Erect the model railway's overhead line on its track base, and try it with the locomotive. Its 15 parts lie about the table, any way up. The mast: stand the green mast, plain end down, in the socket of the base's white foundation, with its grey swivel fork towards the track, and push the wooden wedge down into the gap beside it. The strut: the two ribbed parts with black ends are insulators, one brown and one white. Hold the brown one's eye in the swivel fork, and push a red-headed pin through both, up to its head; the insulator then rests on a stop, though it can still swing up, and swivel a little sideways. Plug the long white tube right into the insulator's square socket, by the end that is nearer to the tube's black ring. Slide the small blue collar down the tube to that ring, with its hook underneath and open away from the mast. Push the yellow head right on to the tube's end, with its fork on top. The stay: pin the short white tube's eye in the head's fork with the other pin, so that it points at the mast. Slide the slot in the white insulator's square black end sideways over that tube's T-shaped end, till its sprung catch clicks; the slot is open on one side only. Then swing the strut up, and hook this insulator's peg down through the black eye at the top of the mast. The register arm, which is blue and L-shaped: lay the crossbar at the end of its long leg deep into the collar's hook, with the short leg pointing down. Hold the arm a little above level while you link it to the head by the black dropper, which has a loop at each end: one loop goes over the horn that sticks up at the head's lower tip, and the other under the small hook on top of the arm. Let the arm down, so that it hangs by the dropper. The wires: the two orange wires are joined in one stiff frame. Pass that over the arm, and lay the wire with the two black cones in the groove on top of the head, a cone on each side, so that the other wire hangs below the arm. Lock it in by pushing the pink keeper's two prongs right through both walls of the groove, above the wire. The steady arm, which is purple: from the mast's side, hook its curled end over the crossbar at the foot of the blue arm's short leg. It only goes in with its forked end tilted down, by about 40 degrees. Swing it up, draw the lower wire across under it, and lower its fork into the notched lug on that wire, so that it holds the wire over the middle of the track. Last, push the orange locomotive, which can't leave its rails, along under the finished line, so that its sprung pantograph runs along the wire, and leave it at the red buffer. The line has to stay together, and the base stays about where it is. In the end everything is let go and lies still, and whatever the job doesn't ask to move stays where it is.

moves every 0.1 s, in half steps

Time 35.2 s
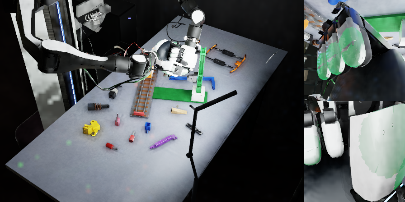C545 R530719517566575495490502401030 L514743558410541518507553416095

R491544469499502512500
R487542471501500512500
R481552470502498516500
R478562460500500518500
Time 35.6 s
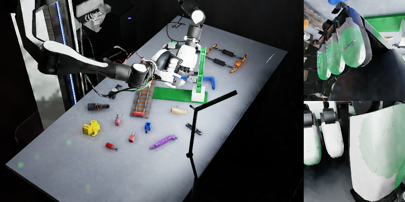C545 R527728512558581496490502400030 L514743558410541518507553416095

R486546467499502512500
R483542470499500512500
R475550471502498516500
R474552467502500518500
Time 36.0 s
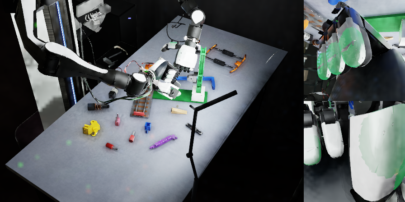C545 R523737506550587497490502400030 L514743558410541518507553416095

R481544470500502514500
R490538479499500508500
R495536488
R497534492500500504500
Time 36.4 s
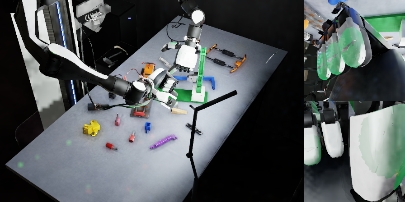C545 R521744502545589496490501401030 L514743558410541518507553416095

R497532492
R497524494500500504500
R500520496
R500516496
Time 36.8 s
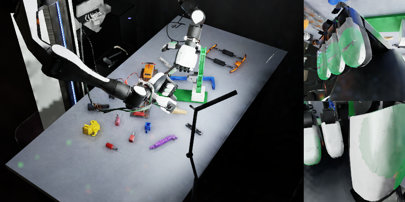C545 R520748500543590496490501401030 L514743558410541518507553416095

R500518496500500504500
R498518496
R500516496
R498510498
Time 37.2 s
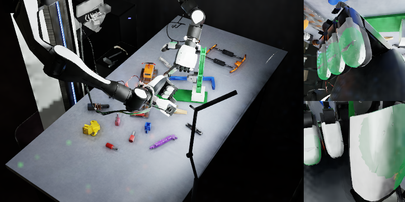C545 R520751500542591496490501401030 L514743558410541518507553416095

R500506500
hold
hold
hold
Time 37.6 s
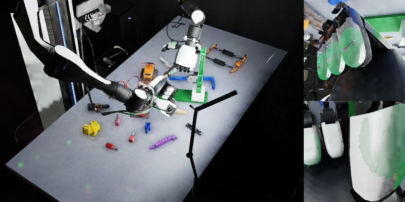C545 R520751500542591496490501401031 L514743558410541518507553416095

hold
R502512500
R504520500
R504524500
R502520502500498502500
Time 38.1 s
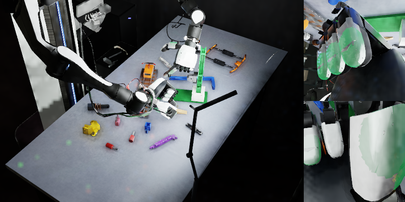C545 R520754499542591497490501400031 L514743558410541518507553416095

R504516502
R504512500
R504514500
R504514502
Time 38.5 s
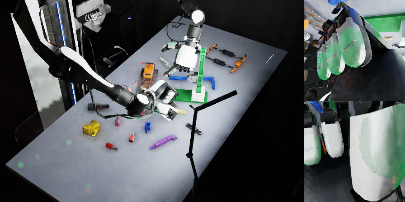C545 R521757499541591497491501400031 L514743558410541518507553416095

R502512502
R502506502
hold
hold
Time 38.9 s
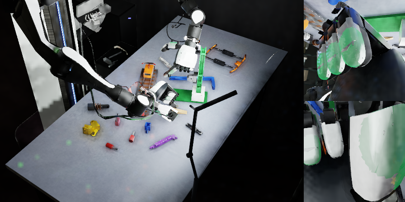C545 R521758499542591497491501400031 L514743558410541518507553416095

hold
hold
R500504502500498500474
R498506502500498500474
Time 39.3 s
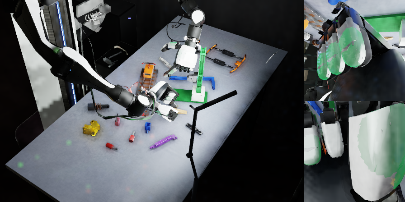C545 R522758499542591497491501400021 L514743558410541518507553416095

R498506502500500500483
R498504500
R498504498
R498504498
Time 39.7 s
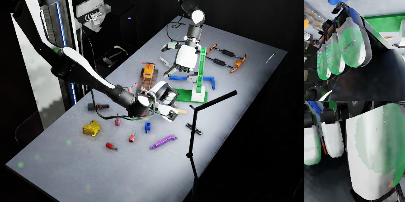C545 R522758500542591498491502400016 L514743558410541518507553416095

R498504500
R498504500
hold
R498502500
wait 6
R498478498
R498452496
R493426495508504501490
R491410489516510502490
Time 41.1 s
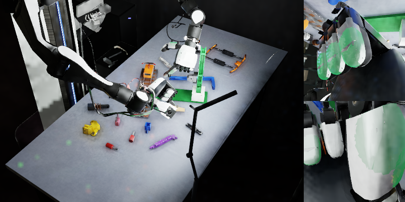C545 R519753500538593499490503401016 L514743558410541518507553416095

R495418487516510500490
R484434484521512506490
R476442484529518511490
R474446483532520513490
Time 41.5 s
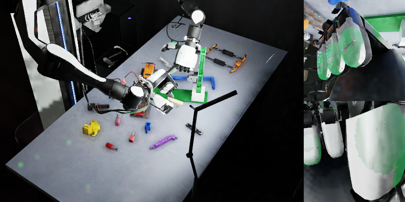C545 R516742499532594510478518404015 L514743558410541518507553416095

R474446481531518511490
R476454484529516509490 L485478488492502497500
R480460486525514509490 L471454475483504496500
R483466488521512508490 L463438470479504496500
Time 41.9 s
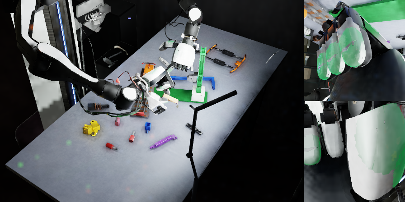C545 R512735496525594524466532412015 L510739554411543517506548412095

R485464490523514508490 L464448462475506491500
R485460488527516509490 L467460455470508487500
R487468487521512508490 L472472463477506490500
R488472485521514508490 L467476457477506490500
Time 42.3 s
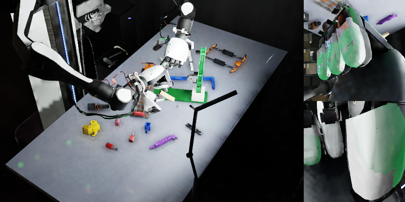C545 R509730495521591537455542421015 L504732546416552514504532405095

R488470485525518511490 L468478447474508485500
R493474489519512508490 L471480457479506490500
R494480485517514506490 L467482453479506488500
R494480483523518512490 L464484446476508482500
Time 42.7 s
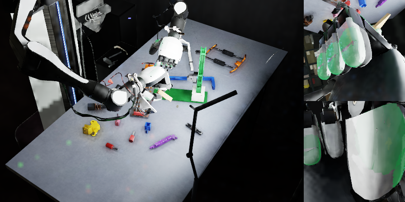C545 R507728493517586548444548433015 L500729537423563509501516401095

R495484487517514508490 L469484455481504488500
R498488482517516508490 L465484451480504486500
R500492482522522514490 L466486443476506478500
R500492486515516510490 L471486457482504486500
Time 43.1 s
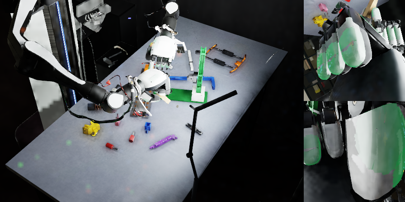C545 R506728491515581556431550447015 L496726528432573502499502400095

R506498483515516510490 L463488458487504487500
R510500485522520514490 L468492449481504474500
R516506484524524518490 L466492445480504468500
R521510486524526518490 L455496453487504471500
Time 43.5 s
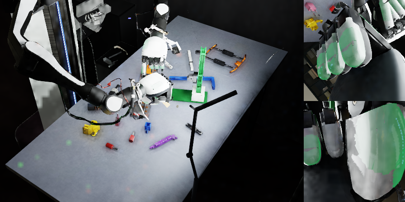C545 R507730488514574566419547464015 L492725519448585494496491401095

R529510493524526518490 L462504464492504467500
R536512498526524517490 L469508473496504466500
R547508509528524515490 L474514487502506464500
R556504516530524513490 L479518494506506463500
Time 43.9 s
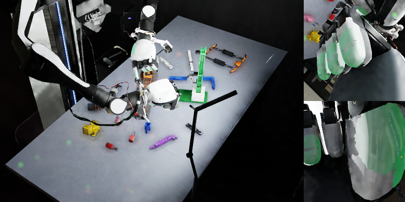C545 R514733488517563576409540487015 L490727514474596493490490401095

R565500529532520513490 L480520504511508467500
R571498539531520511490 L477522512515508472500
R575490546531518509490 L482522516515508474500
R572486553531514507490 L486520518515510474500
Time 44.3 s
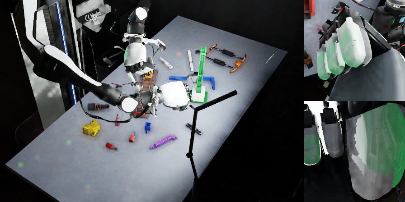C545 R525734495522547585405531507015 L490730516497600502483501401095

R557486542523510504490 L489516513512508483500
R553486543521510504490 L489514513510508485500
R557482548525510503490 L496512515512510481500
R559478546525510503490 L496512517512510481500
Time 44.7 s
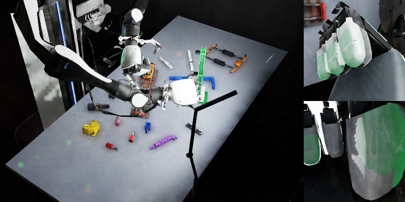C545 R534733503526535590405524519015 L490732519512599509478511403095

R556496554525508503490 L494512517514512480500
R554512557525508503490 L496512517516514476500
R543516546518506502490 L494512515512510485500
R525508527508502501490 L496512515514514482500
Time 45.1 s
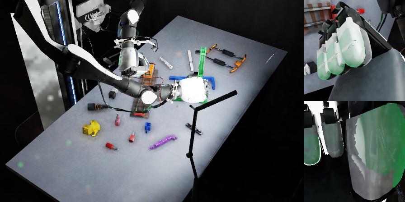C545 R542735512529523593405517525015 L491733521528595515473523406095

R513496511 L500510518518518476500
R510488495 L502510520519520474500
R507486491 L500510518519522474500
R507486491 L500510516519522474500
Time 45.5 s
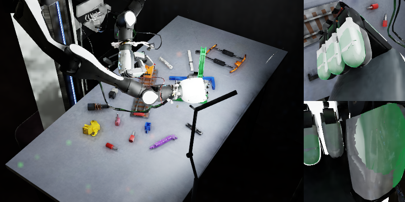C545 R542737513529524593405516525015 L493734524549585520466540415095

R505486493 L501508514519522474500
R506488495 L503508512520522476500
R504492498 L505508510520522476500
R502496498 L509508507520524476500
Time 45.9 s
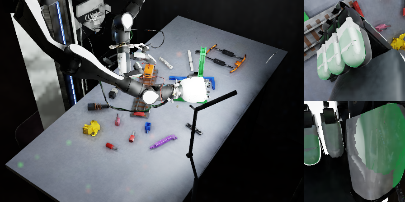C545 R543735512529523593405517526015 L495734526567571520462556427095

L508506503520524476500
L512506503520524476500
L516506500520524476500
L518508498520524476500
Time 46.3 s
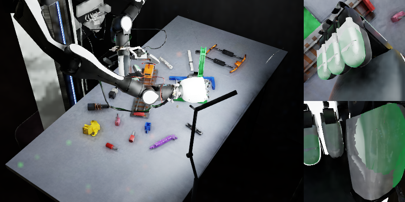C545 R543735512529523593405517526015 L499734525582555514462572442095

L522508496520522476500
L527508493518522476500
L531506491517522474500
L541506492517522472500
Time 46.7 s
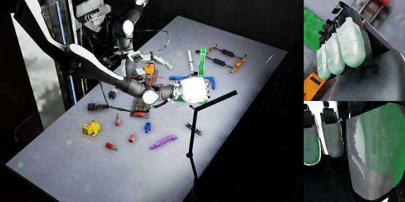C545 R543735512529523593405517526015 L504734523592538505468584457095

L549506491517520470500
L561504491515516470500
L566502493513512472500
L552500496508508479500
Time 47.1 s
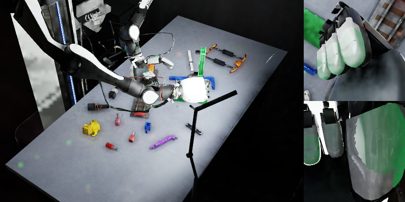C545 R543735512529523593405517526015 L515734520598520496480593468095

L544498499506504483500
L538498500504504485500
L534498500503502488500
L528500503503502490500
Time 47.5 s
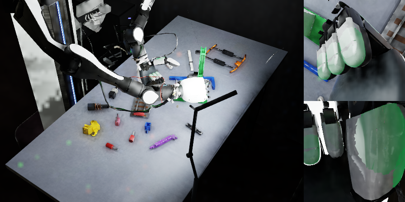C545 R543735512529523593405517526015 L521733519599511493488595471095

L522500502503502492500
L518500502503502494500
L518500502503500494500
L518500502501500494500
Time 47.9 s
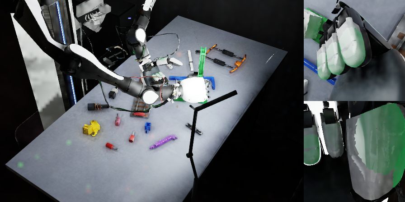C545 R543735512529523593405517526015 L524733519599506492492596472095

L518500502501502494500
L512500503
L506502503
L504502504
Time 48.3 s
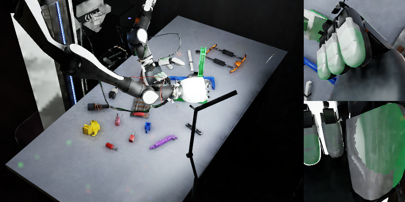C545 R543735512529523593405517526015 L526733519600504491493596472095

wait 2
R503502506500498504490
R505506510499496508490
R507508511499496508490
R508512515499496510490
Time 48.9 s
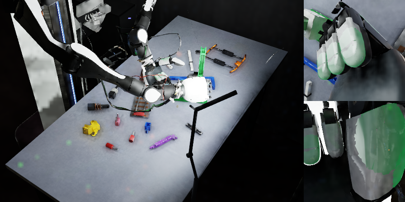C545 R544736513526524593404513523015 L526733520600504491493596473095

R505516512499498506490
R503518506
R501516506498500502490
R500514504496500502490
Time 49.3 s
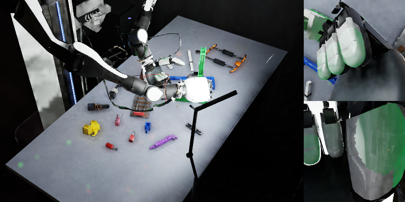C545 R545737514526526593403512523015 L526733520600504491493596473095

R494510505
R489506507
R485506508
R485504506
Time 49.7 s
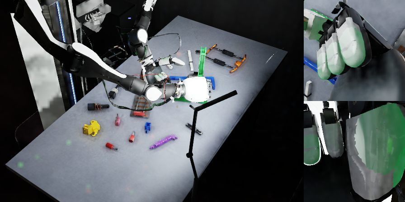C545 R544738515526527593403512523015 L526733520600504491493596473095

R492504503
R498502502501500506490
R504504504501500510490
R506508501501500512490
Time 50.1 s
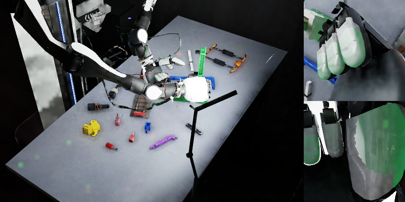C545 R543738515524527593403508523015 L526733520600504491493596473095

R508508501501500514490
R510508501500500514490
R510510501498500514490
R512510501498502514490
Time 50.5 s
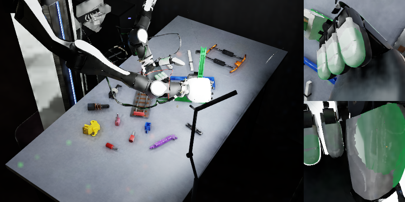C545 R545738514521527594403498522015 L526733520600504491493596473095

R512510503498502514490
R512510503496500517490
R508510503497500510490
R506506503
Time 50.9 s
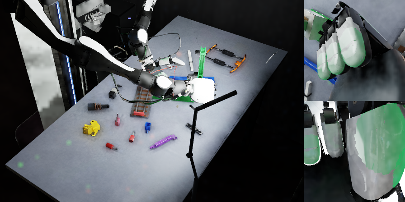C545 R547739514519531593403491523015 L526733520600504491493596473095

R501504506
R498504504
R498504504
R498504502
R498504504
R500502502
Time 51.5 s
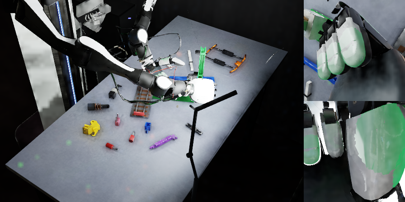C545 R546740514519531593403491523015 L526733520600504491493596473095

hold
hold
hold
hold
R498504500502500502490
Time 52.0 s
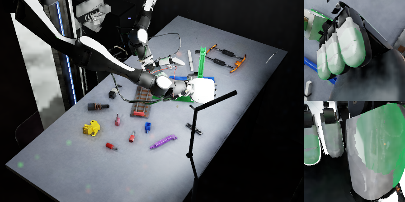C545 R547740514519530593403490523015 L526733520600504491493596473095

R496510498502500504490
R498510500496500504490
R500508502490500503490
R502508504484498502490
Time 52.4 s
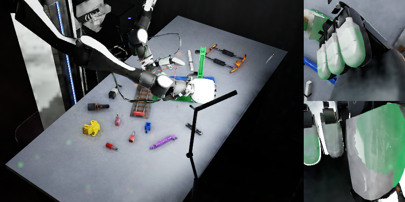C545 R546741515518533592403489523015 L526733520600504491493596473095

R501510508482494502490
R501508506488496501490
R500510502490496501490
R500512502488496501490
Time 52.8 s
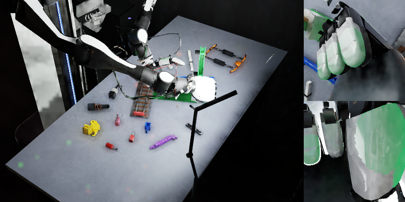C545 R547742516515541590403490521015 L526733520600504491493596473095

R500516504490496501490
R498518502494498501490
R498518500
R496516500
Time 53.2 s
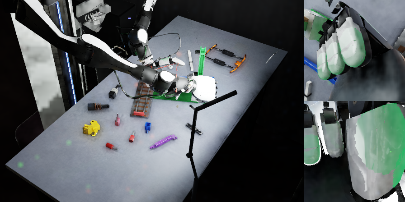C545 R547743516514543589402491519015 L526733520600504491493596473095

R496516500
R496516500
R498514498
R498514498
R496514500
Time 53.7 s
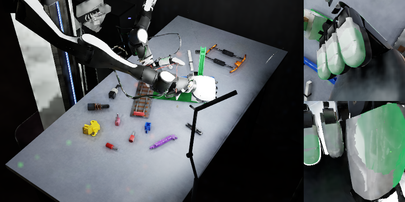C545 R547743516514543589402491519015 L526733520600504491493596473095

R496514500
R496514498
R498512498
R498512498
R496512500
R496512500
R496512498
R498512498
R498512498
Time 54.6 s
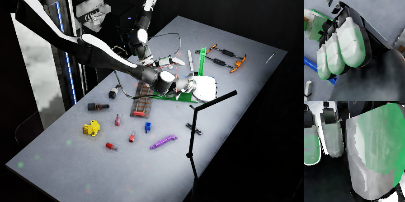C545 R547743516514543589402491520015 L526733520600504491493596473095

R496512500
R496512500
R496512498
R496516498
R496522498
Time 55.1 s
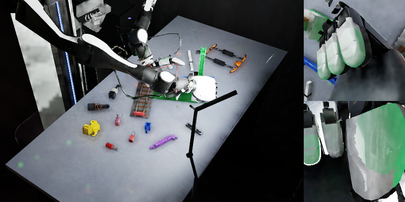C545 R547743516514542589402491520015 L526733520600504491493596473095

R496520498
R496520500
R496510500
R498500498
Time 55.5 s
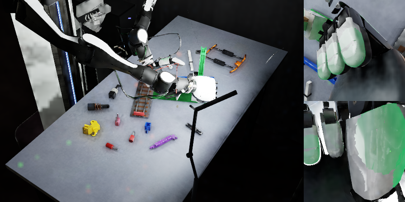C545 R547743516514543589402491520015 L526733520600504491493596473095

R498502496
R498504496
R498504496
R498504496
R498504496
R498504496
R498504498
R498502498
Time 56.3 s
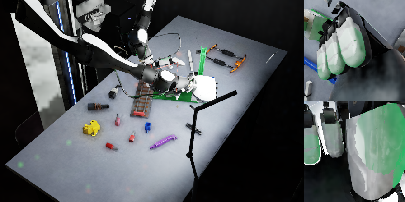C545 R547743516514544589402491520015 L526733520600504491493596473095

R498502498
hold
R498502498
hold
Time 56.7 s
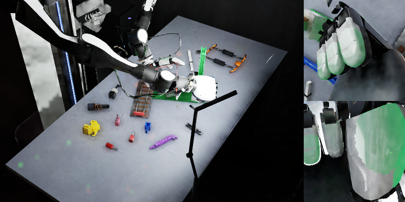C545 R547743516514544589403491520015 L526733520600504491493596473095

hold
hold
R498502498500500500518
R498502498500500500518
R498502500500500500513
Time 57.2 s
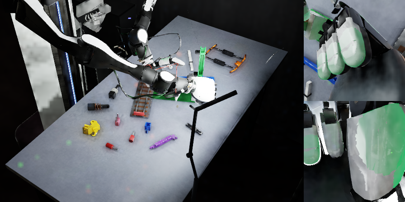C545 R546746515513546588403490520019 L526733520600504491493596473095

R504490504504502500508
R511480505504500498506
R509482505504500498505
R506486503
